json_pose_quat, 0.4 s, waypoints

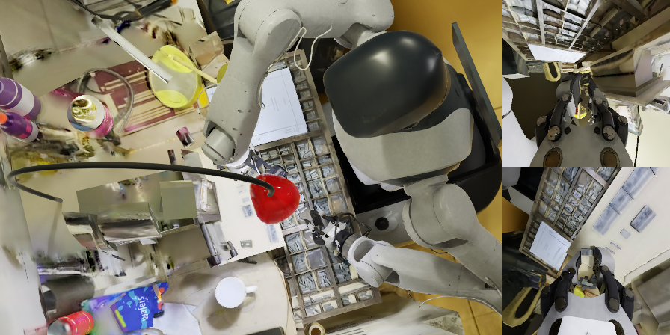R 342 -24 143, -18 22 -96, 84 55 -4, 22. L 222 148 63, 45 -67 -59, 88 45 16, 11. Camera 419 219 1805, -5 -15 -99, -95 32 0
{"right": {"position": [0.342, -0.024, 0.143], "rotation": [0.134, -0.473, -0.869, -0.051], "gripper": 0.022}, "left": {"position": [0.222, 0.148, 0.063], "rotation": [0.418, 0.495, 0.743, -0.170], "gripper": 0.011}}

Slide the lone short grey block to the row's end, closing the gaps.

{"right": {"position": [0.369, -0.019, 0.142], "rotation": [0.118, -0.635, -0.759, -0.076], "gripper": 0.016}, "left": {"rotation": [0.417, 0.495, 0.743, -0.170], "gripper": 0.010}}
